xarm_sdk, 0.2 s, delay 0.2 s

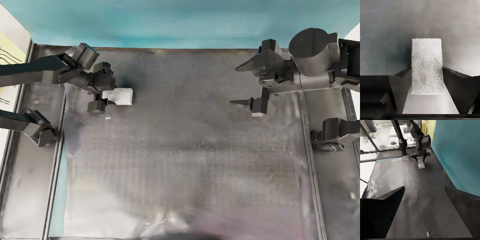R 74 -129 288, 17 76 -63, 98 -21 0, 86. L 159 260 22, 0 -48 -88, -100 1 0, 51. Camera -170 -4 791, 29 2 -96, 2 -100 -2
right.set_servo_cartesian([74.0, -128.7, 288.4, 179.8, -51.2, 78.0])
right.set_gripper_position(850)
left.set_servo_cartesian([159.3, 260.1, 21.5, -179.7, -28.4, -90.5])
left.set_gripper_position(501)

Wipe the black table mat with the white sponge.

right.set_servo_cartesian([74.3, -128.8, 288.6, 179.8, -51.3, 77.9])
left.set_servo_cartesian([132.1, 259.7, 20.9, -179.9, -28.5, -90.5])
left.set_gripper_position(435)
